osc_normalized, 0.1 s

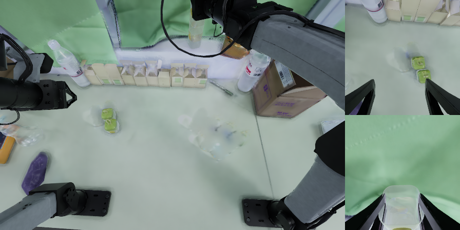R 563 -50 314, 92 33 -23, 34 -94 0, 45. L 266 338 199, 48 4 -87, 10 -99 1, 71. Camera 51 1 548, 45 4 -89, 5 -100 -2

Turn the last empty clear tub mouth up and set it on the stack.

[0.000, 0.000, 0.000, 0.000, 0.000, 0.000, 0.22, 0.000, 0.000, 0.000, 0.000, 0.000, 0.000, -0.47]
